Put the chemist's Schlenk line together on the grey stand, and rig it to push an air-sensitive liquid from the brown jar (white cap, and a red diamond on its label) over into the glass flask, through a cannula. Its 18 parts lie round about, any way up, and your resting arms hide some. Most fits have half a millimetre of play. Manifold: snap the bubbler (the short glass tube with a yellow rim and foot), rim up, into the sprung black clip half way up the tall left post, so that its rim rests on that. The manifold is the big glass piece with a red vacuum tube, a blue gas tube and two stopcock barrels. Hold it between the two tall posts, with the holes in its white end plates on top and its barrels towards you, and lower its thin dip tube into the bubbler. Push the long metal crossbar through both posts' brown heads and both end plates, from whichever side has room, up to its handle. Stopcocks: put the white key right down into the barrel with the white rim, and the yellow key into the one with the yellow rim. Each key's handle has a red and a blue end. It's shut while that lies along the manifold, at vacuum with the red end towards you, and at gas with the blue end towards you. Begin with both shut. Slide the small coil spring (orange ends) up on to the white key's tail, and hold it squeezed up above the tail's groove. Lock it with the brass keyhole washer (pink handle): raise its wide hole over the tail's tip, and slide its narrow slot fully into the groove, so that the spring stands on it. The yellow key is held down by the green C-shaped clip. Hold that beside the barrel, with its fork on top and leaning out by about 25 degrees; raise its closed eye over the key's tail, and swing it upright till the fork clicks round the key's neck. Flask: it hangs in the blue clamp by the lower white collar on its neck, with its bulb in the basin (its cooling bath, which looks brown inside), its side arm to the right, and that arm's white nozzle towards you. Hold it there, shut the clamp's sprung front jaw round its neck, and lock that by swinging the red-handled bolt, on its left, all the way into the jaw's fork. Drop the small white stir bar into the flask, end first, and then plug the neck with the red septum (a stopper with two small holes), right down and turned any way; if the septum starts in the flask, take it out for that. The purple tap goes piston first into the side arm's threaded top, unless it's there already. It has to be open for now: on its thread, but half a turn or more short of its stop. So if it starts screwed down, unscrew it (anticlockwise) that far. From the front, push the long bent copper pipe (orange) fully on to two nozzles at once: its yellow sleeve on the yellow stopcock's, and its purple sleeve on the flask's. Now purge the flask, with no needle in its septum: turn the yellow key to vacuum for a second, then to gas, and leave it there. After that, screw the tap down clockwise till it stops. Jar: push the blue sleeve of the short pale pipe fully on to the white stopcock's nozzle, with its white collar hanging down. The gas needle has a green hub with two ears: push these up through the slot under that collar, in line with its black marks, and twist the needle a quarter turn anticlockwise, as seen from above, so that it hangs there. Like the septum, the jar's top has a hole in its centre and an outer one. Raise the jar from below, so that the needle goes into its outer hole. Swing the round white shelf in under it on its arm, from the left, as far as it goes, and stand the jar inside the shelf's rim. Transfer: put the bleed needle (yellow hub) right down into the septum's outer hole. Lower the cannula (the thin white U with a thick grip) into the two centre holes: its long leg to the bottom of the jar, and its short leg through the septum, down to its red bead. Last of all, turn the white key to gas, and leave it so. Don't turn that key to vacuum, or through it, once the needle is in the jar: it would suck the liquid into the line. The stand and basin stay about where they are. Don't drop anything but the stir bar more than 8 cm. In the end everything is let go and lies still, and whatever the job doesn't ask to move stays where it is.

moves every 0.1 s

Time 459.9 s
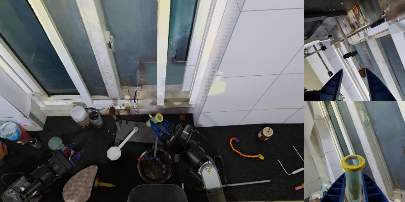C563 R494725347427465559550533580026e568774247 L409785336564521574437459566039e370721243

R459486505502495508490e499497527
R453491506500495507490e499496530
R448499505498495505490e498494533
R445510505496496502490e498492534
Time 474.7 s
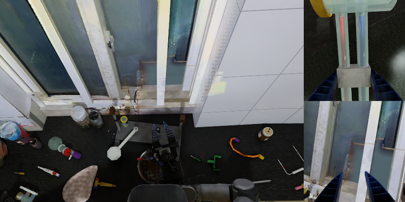C563 R503751353475470592596482521039e584756275 L336815258510597524593500463052e375711211

R513490493502503502500e505500494
R503498499
hold
hold
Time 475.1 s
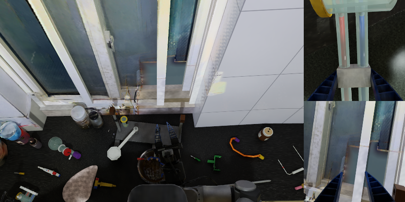C563 R507749351478468592597483518039e586756274 L336815258510597524593500463052e375711211

hold
R501501501502501497500e500500500
R507504503506503489500e503496501
R514510505512505477500e508492502
R519513505517506467500e513487503
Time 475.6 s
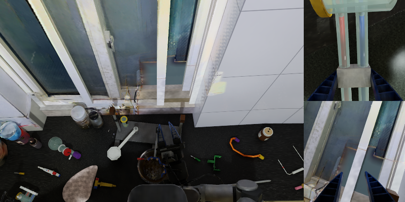C563 R509750352475462589593466511039e587755274 L336815258510597524593500463052e375711211

R522518504521506460500e515483503
R524522502524505454500e517481503
R527527499525504451500e518479502
R529532496524502450500e518478501
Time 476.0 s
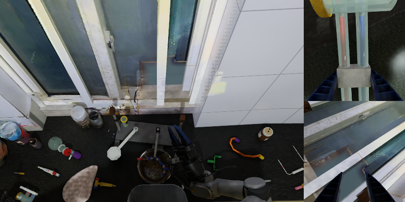C563 R520760351450454573548415479039e594746275 L336815258510597524593500463052e375711211

R530536494523500451500e516478500
R532537494520499455500e514480500
R532533494516498462500e512483499
R528526494511498471500e509486499
